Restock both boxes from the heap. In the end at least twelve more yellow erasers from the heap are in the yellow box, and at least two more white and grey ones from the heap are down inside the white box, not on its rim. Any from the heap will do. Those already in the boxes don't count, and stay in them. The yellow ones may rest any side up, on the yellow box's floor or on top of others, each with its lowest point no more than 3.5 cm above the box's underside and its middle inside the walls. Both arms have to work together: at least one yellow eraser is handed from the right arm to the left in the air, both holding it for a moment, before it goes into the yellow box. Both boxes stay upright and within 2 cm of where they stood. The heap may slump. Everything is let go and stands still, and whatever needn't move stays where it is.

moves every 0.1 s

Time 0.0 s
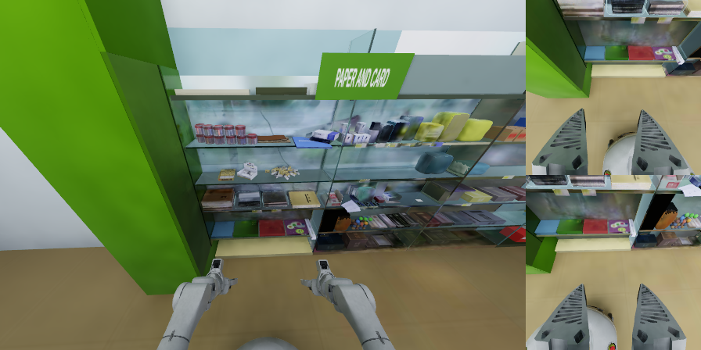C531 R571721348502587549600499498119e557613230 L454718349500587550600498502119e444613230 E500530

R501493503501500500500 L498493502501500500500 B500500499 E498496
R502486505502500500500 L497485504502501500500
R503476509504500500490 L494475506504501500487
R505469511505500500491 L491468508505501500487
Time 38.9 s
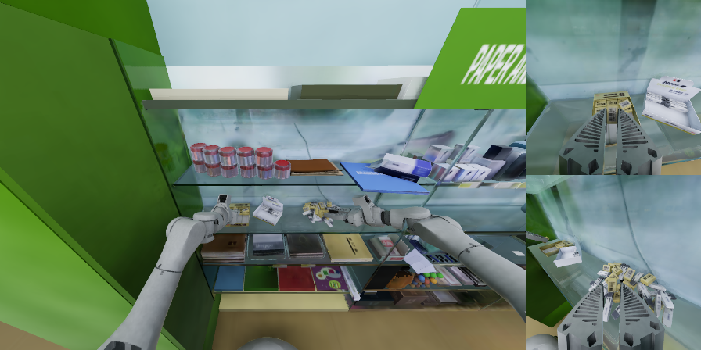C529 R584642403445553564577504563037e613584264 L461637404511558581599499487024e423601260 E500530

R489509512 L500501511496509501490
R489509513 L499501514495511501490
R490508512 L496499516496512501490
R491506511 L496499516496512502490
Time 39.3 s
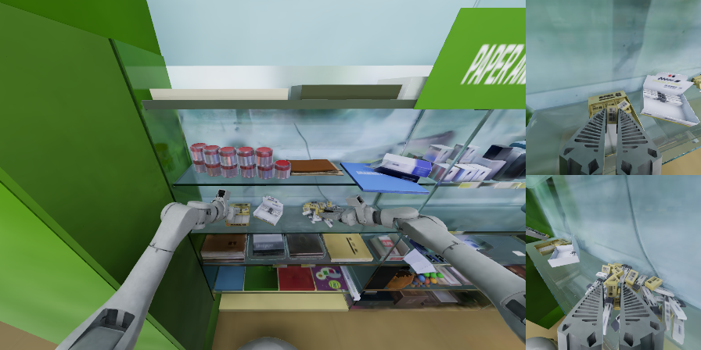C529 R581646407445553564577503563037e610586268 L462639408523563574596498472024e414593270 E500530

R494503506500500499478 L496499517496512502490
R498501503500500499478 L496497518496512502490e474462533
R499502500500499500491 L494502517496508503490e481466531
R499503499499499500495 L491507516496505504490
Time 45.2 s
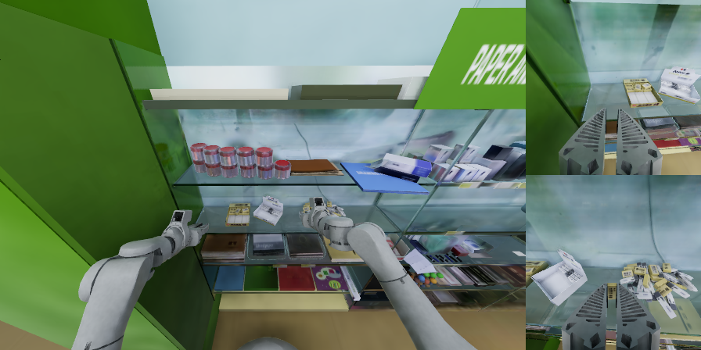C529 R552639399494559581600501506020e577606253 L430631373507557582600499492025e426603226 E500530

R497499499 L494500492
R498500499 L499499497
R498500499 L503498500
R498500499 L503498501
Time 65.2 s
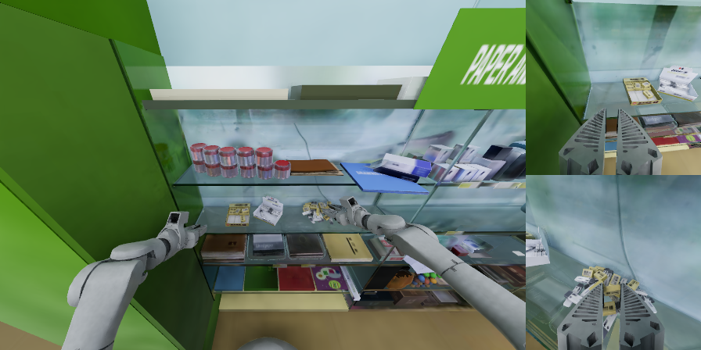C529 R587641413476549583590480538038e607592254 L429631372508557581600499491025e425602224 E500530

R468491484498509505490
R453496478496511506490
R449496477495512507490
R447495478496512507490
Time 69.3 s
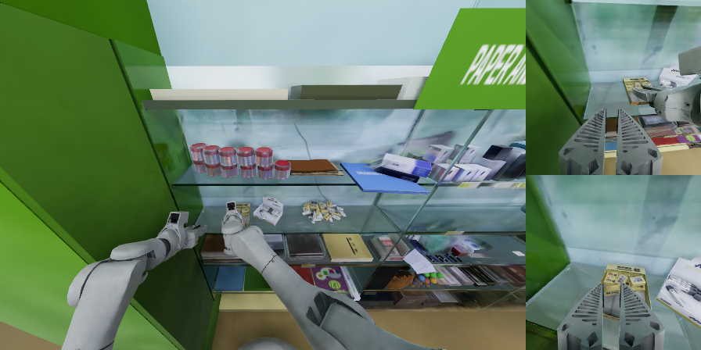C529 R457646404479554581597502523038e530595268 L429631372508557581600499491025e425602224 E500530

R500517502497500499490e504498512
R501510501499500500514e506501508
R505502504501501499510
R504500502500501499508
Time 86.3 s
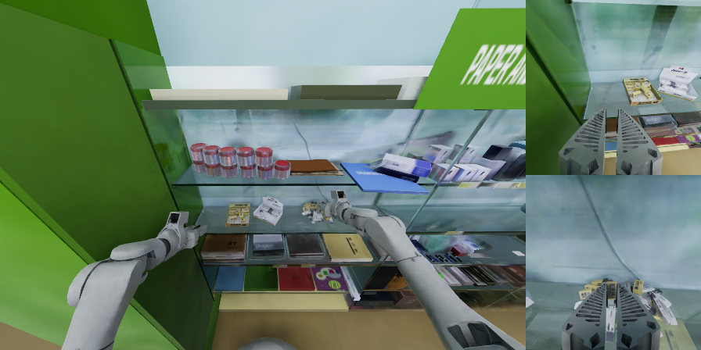C529 R582640420493552585600502508020e587602263 L429631372508557581600499491025e425602224 E500530

R455498469495503501500
R449501468495502500500
R446501468495502500500
R452500471495502501500
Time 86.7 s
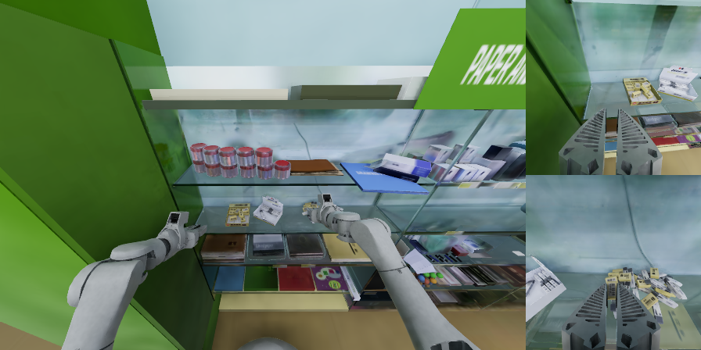C529 R563640406498558581600501502020e574606257 L429631372508557581600499491025e425602224 E500530

R457500474496502502500
R467500480497501501500
R475500485
R488499493
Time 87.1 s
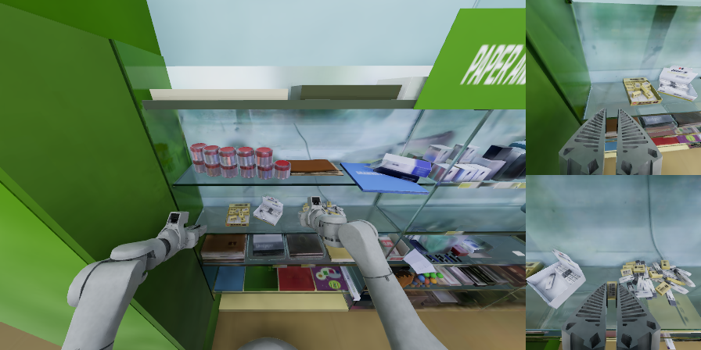C529 R551640399498561579600502501020e565607255 L429631372508557581600499491025e425602224 E500530

R496500497
hold
hold
R493498500
R485497500501501500500
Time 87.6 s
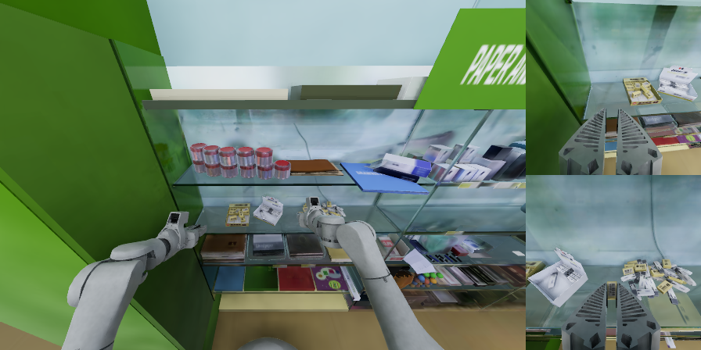C529 R549640398499561579600501501020e563607254 L429631372508557581600499491025e425602224 E500530

R472494501503500500500
R465490503504500501500
R455490503505500501500
R447490504505499501500e481499498
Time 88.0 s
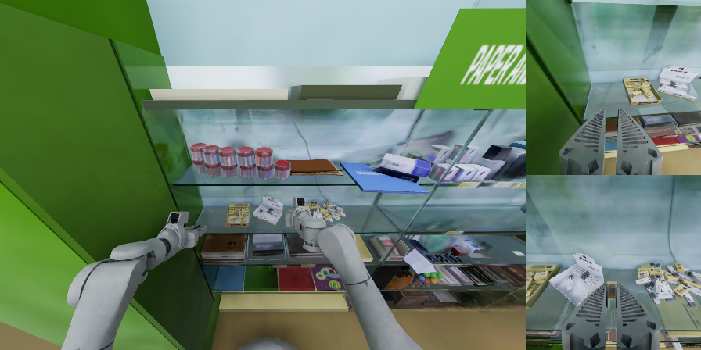C529 R533637398498557582600501502020e556607252 L429631372508557581600499491025e425602224 E500530

R441491504504499501500e477497502
R442491505504500501500
R439493504
R439495503
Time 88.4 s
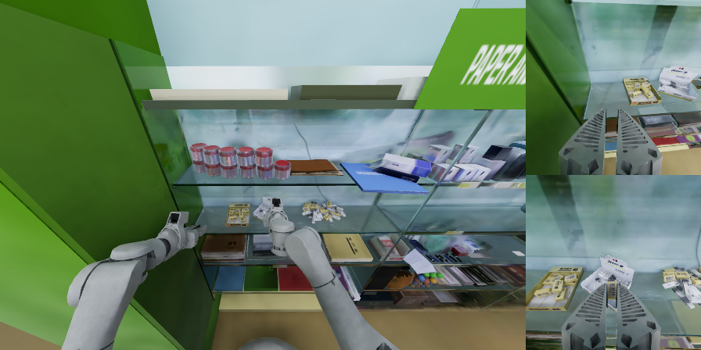C529 R511635398497554584600501503020e547606253 L429631372508557581600499491025e425602224 E500530

R437495503501499501500
R437496504
R438496507e461482508
R437495509502499501500e461479510
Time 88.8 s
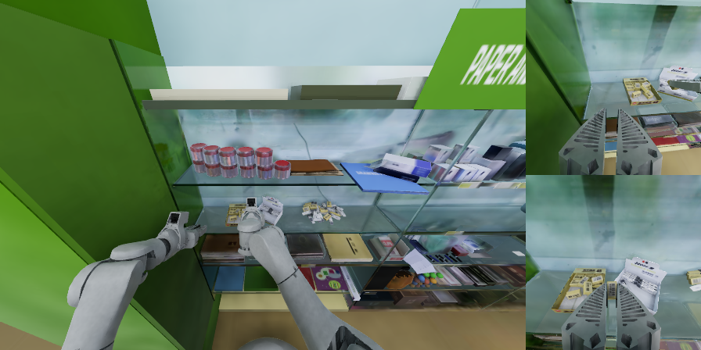C529 R484635399496553585600500504020e531599257 L429631372508557581600499491025e425602224 E500530

R434494512504499502500
R436494517505499502500
R442495524505499501500
R446496529504499501500
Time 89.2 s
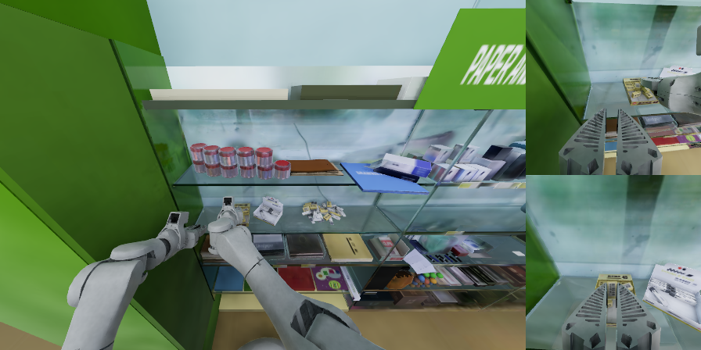C529 R459635405494549587600501506020e520589265 L429631372508557581600499491025e425602224 E500530

R465505533500500501500
R488511540497501500500
R502512533496501499500
R508510524496501499500
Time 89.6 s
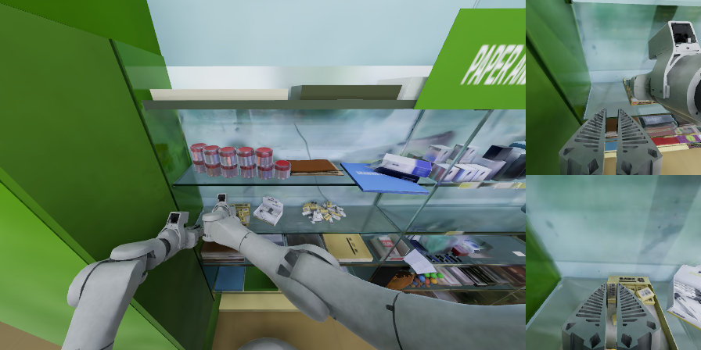C529 R452642414493554584600502507020e517579282 L429631372508557581600499491025e425602224 E500530

R504511512497501500500
R504509509
R505501509501501500514
R504496507501501500510
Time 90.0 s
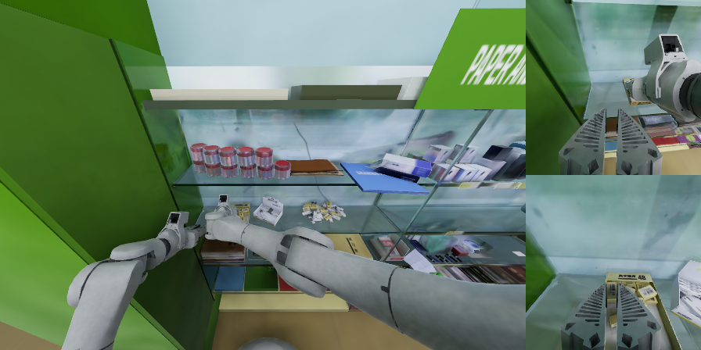C529 R453647417494556582600501507026e517574287 L429631372508557581600499491025e425602224 E500530

R501497504500501500506
R501499502
R502498503
R501498502
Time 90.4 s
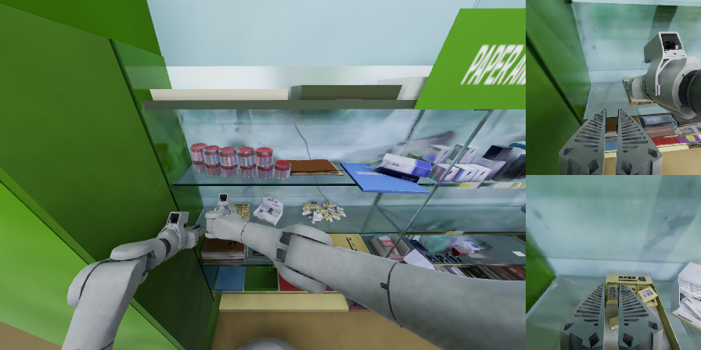C529 R453647417494556582600501507029e517574288 L429631372508557581600499491025e425602224 E500530

hold
hold
hold
hold
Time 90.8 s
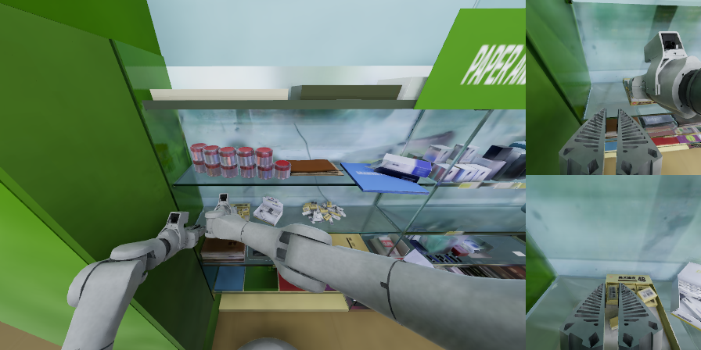C529 R453646417494556582600501506029e518574289 L429631372508557581600499491025e425602224 E500530

hold
R501494495502500500500
R501487489503500500500
R509485480504500500500
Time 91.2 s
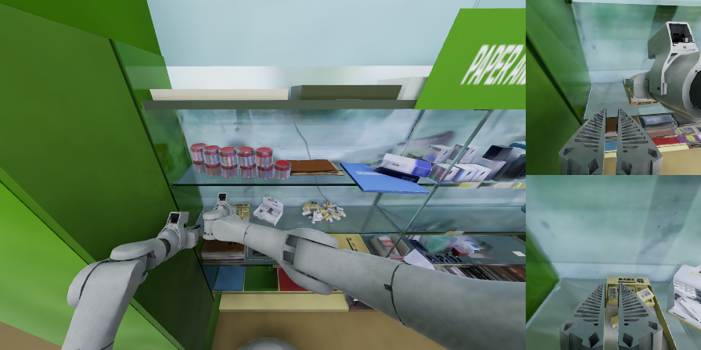C529 R453641415494553584600502505029e523580288 L429631372508557581600499491025e425602224 E500530

R518483476505501499500
R539492477503502499500
R557509473498504498500e520542449
R566515473496505497500
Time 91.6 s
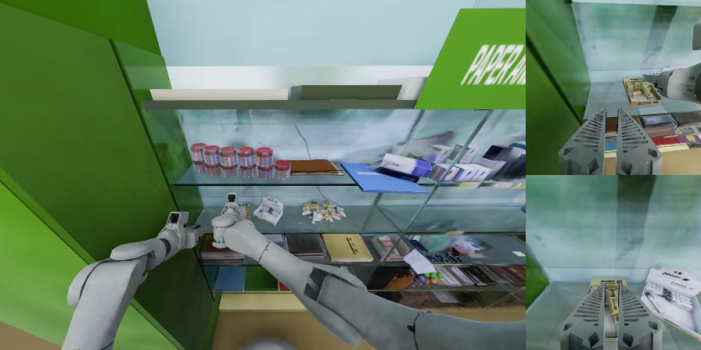C529 R467634410498549587600501502029e532593278 L429631372508557581600499491025e425602224 E500530

R564512476497504498500
R566507482498504498500
R569505486499505497500e521518468
R568504489499505497500e517514470
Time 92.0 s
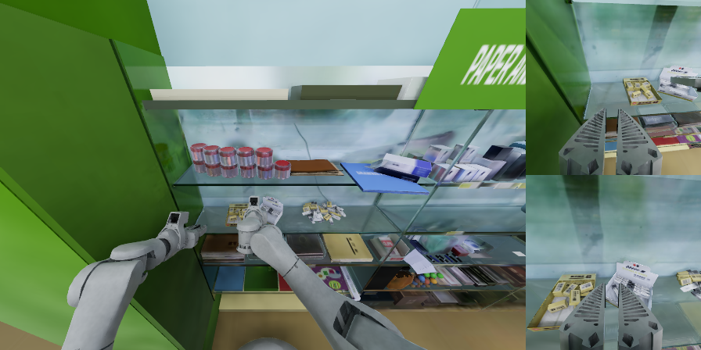C529 R494635404505550586600499495029e542602265 L429631372508557581600499491025e425602224 E500530

R565507489498504498500
R567505493498505498500
R567505496498505498500e512506481
R566504497498504498500e506504480
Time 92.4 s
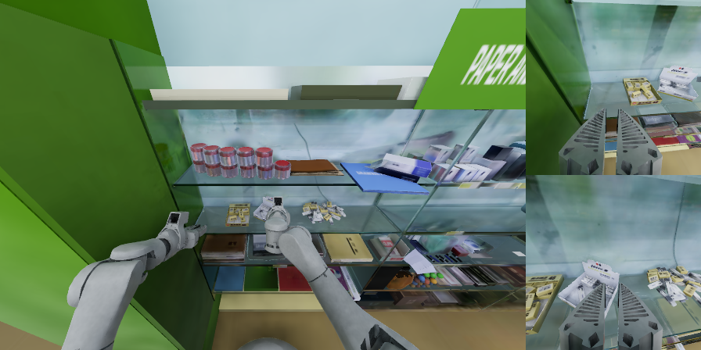C529 R525636403514551585599496486029e550606257 L429631372508557581600499491025e425602224 E500530

R563506494498504498500
R563504496499504498500
R566503500499505498500e511503492
R565503504499505498500e508501496
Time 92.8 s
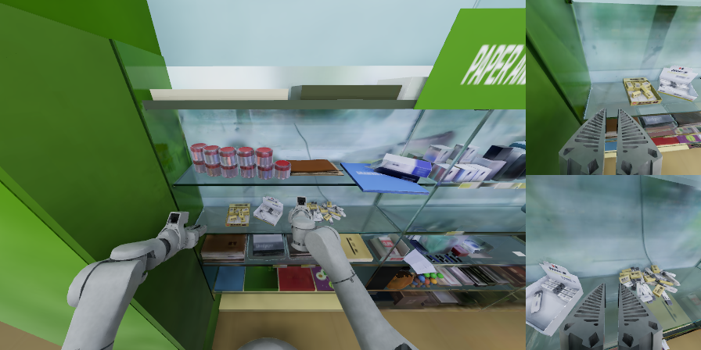C529 R551636404521552583598494479029e555607254 L429631372508557581600499491025e425602224 E500530

R562504506500504498500
R562502513501504497500
R564501518502505497500e518500511
R561501522502505498500
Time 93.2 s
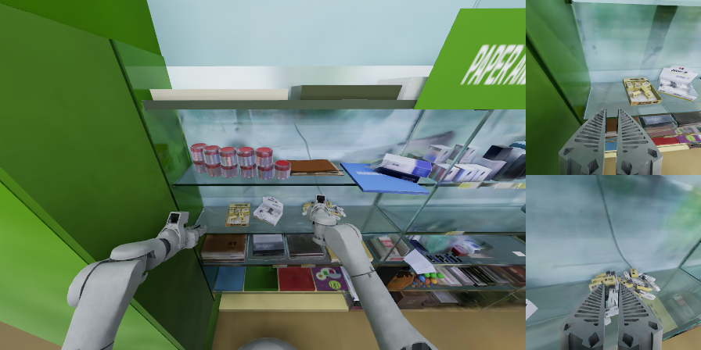C529 R573638408527550582596491474029e561607256 L429631372508557581600499491025e425602224 E500530

R561500523503505497500
R552501523501504498500
R544503521499503499500
R527505519496501501500
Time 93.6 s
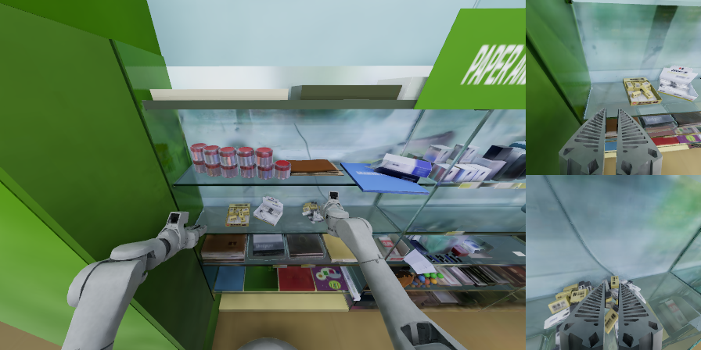C529 R595639418533549581594490468029e567605265 L429631372508557581600499491025e425602224 E500530

R514507517494500502500
R506504510496500501500
R503500504
hold
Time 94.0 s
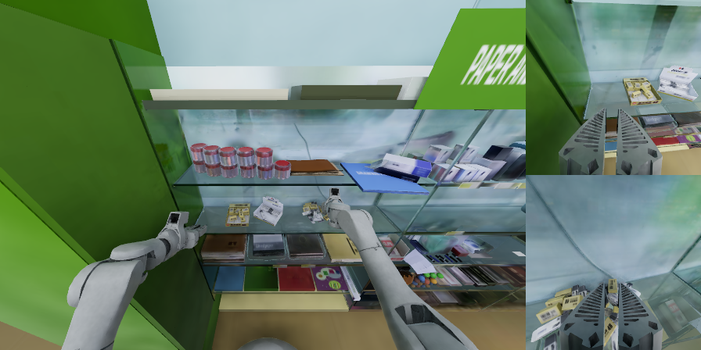C529 R597641421532553579594489468029e568603271 L429631372508557581600499491025e425602224 E500530

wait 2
R503504504
R505507509499501499500
R506507512
R504505514
